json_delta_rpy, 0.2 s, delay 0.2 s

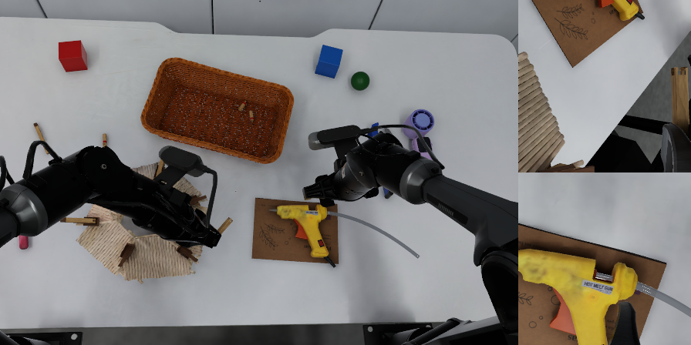R 280 -207 101, 15 -3 -99, 20 -98 6, 53. L 172 29 203, -13 -63 -76, -49 -63 60, 6. Camera 3 7 862, 38 -8 -92, -2 -100 7

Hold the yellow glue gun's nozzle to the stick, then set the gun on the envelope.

{"right": {"position": {"x": -6.1, "y": 7.9, "z": 2.9}, "rotation": {"roll": 0.3, "pitch": 1.9, "yaw": 0.8}, "grip": 0.52}, "left": {"grip": 0.00}}
